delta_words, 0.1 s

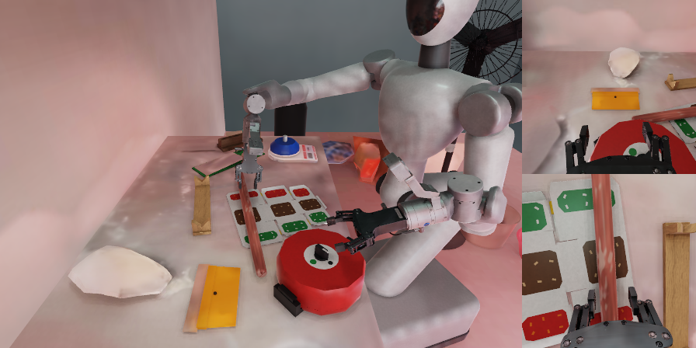R -48 543 864, -8 93 -36, -97 -15 -17, 44. L 156 434 494, -95 30 -3, -4 -4 100, 70. Camera 646, 0 51 86, 100 1 0

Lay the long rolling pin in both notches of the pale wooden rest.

R right 1 down 32 near 11 tipright 1 close 1
